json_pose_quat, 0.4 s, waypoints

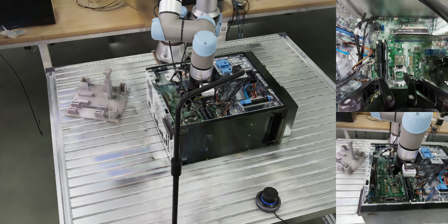R 427 -34 74, -10 -1 -99, 2 -100 0, 58. Camera 1456 -438 1030, -72 21 -67, 27 96 1
{"arm": {"position": [0.427, -0.034, 0.074], "rotation": [0.003, 0.999, 0.010, -0.052], "gripper": 0.058}}

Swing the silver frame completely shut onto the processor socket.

{"arm": {"position": [0.406, -0.059, 0.056], "rotation": [0.002, 0.997, 0.010, -0.070], "gripper": 0.057}}
